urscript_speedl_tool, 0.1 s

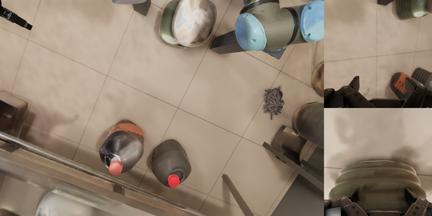R 239 1419 360, -20 80 -57, 94 0 -33, 87. L -523 894 150, 29 89 -34, 83 -42 -38, 87. Camera 1531, 4 97 -22, 100 -5 0

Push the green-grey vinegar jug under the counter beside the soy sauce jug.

speedl(in_tool([0.025, 0.000, -0.002, 0.00, 0.00, 0.00]), a=5) # right
rq_move(0) # right
speedl(in_tool([0.000, 0.000, 0.000, 0.00, 0.00, 0.00]), a=5) # left
rq_move(2) # left
